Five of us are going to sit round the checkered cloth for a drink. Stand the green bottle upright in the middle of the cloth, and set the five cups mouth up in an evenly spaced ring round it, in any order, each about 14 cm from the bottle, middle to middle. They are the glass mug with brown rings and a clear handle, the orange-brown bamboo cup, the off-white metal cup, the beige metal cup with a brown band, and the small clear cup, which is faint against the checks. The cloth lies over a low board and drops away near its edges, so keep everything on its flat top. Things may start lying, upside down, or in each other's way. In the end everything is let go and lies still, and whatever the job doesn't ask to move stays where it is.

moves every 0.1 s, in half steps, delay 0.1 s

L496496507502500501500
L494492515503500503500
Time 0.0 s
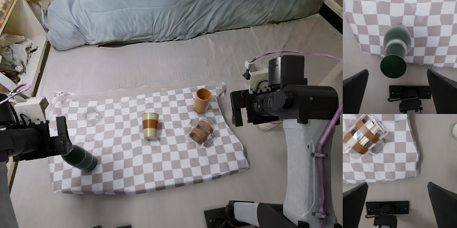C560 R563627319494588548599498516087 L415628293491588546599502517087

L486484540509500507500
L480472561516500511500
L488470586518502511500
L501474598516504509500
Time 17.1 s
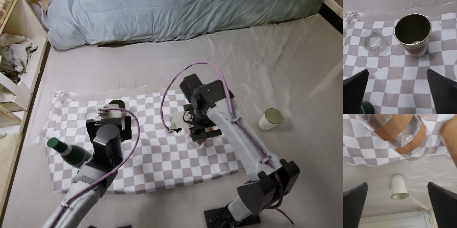C560 R538653326512598514473490596087 L443648323470534589594525522086

R470544510477418464500 L499380460486520483500
R474542509480428469500 L496386449485520479500
R479544508481436472500 L496388443486518477500
R483544508483448479500 L497396432484514475500
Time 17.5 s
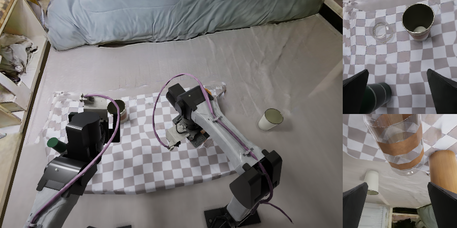C560 R533660326525596510435509576087 L438633314479554581597523509086

R488546507488458482500 L498402427485512473500
R494540505491472487500 L499416431485508473500
R498530501493482490500 L502430434485506471500
R498518501496490493500 L506442441487502473500
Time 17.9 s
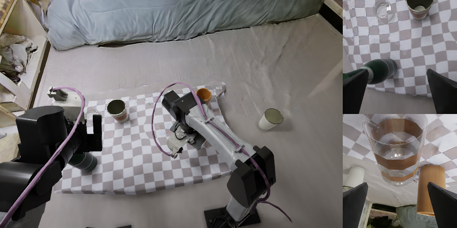C560 R532666327529595510425516565087 L434621300486568572599515505086

R498514501497492495500 L507448446491500474500
R498512499497494495500 L508454457496498478500
R498510499497494497500 L507462460498496479500
R496508499497494497500 L511470470501498484500
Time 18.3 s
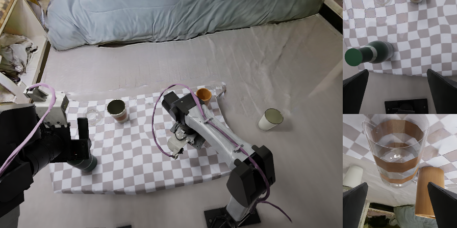C560 R532666327529595510425516564087 L433616293491574567600507506086

R496508499497496497500 L510476478502498486500
R496508499 L511480484503498488500
R496508499 L510484488505498491500
R496508499 L509486490504498493500
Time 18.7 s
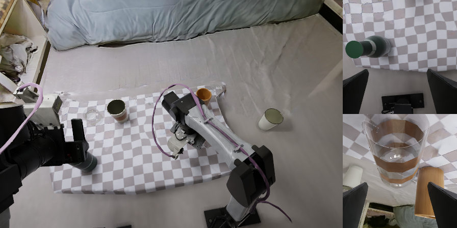C560 R532666327529595510425516564087 L434614291493575566600503506086

R496508501 L509488490504498493500
R498508499 L507488490504498495500
R498506499 L507488490504498495500
R498506499 L507488490504498495500
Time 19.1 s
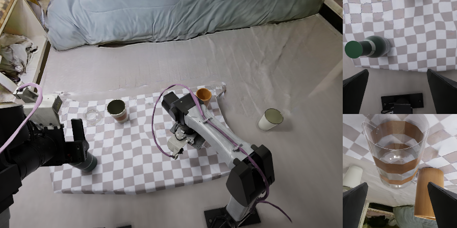C560 R532667327529595510425517563087 L434614291494575566600503506086

R498506499 L507488490504498495500
R498506499 L507488490504498495500
R498504499 L507488491504498495500
R498504499 L506490493
R498504499 L504494495
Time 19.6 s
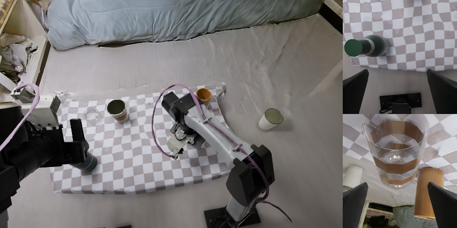C560 R532667327529595510424517563087 L434613290494575566600501507086

R498504499 L504496495
R498504499 L504496495
R498504499 L504496495
R498504499 L504496495
R498504499 L502496494
R500504500 L502496494
L504496495
L502496494
L502496494
L502496494
L502496494
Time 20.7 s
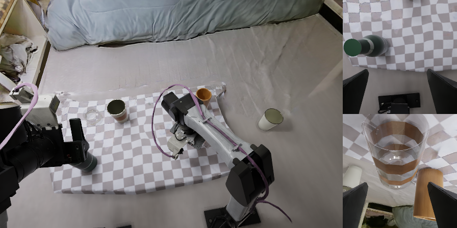C560 R532667327530595509424518563087 L434613290495575566600500508086

L502496494
L502496494
L502496494
L501496496
R502506501 L501496496
R506512502 L501496496
R512530501 L501496496
R516542502 L501496496
R520546502 L501496496
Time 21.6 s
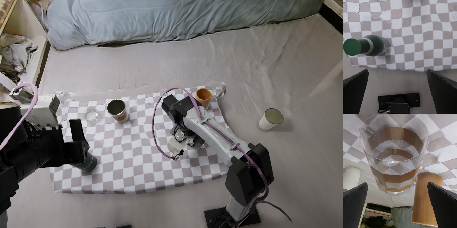C560 R532673327530595509423519561087 L434612290495575566600500507086

R520542502
R522534502
R518526501
R514514502
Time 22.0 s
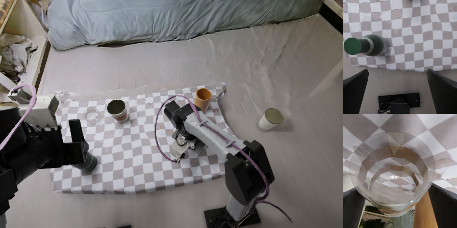C560 R534681327531595509423519561087 L435612289495574567600500507086

R512508503
R511500505
R510494503
R507492504
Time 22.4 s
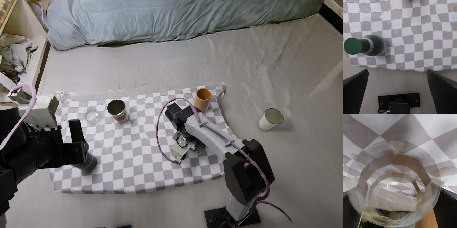C560 R534683327531595509423520560087 L435612289495574567600500507086

R507492504
R507492504
R507490504
R507490506
R507490506
R507490506
R507490506
R507490506
R505490506
R501490502
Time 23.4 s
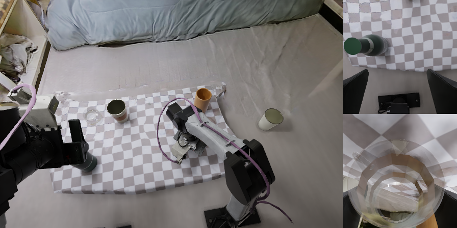C560 R535683327531595508424520561087 L435612289495574567600500508086

R499490502
R499490502
R499490502
R499490502
R499490502
R499492502
R498496501
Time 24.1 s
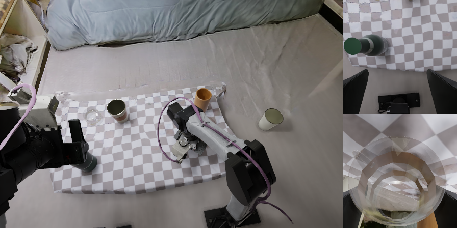C560 R535682327530595509424519562087 L435612289495574567600500508086

hold
hold
hold
R500500500500500500460
R500500500500500500460
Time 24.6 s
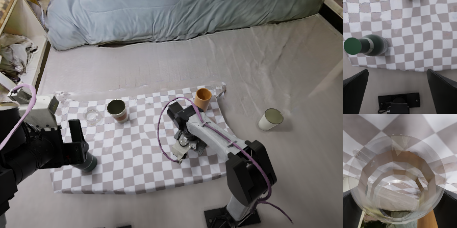C560 R535682327530595509424519562082 L435612289495574567600500508086

R500500500500500500460
R500500500500500500460
R500500500500500500460
hold
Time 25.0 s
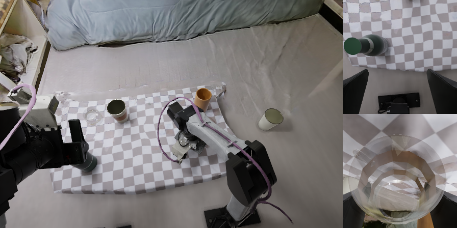C560 R535682327530595509424519562078 L435612289495574567600500508086

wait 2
R500492500
R500486500
R499470502
R499456504
R494438507505502504490
R489426516514504508490
R480420513523514521490
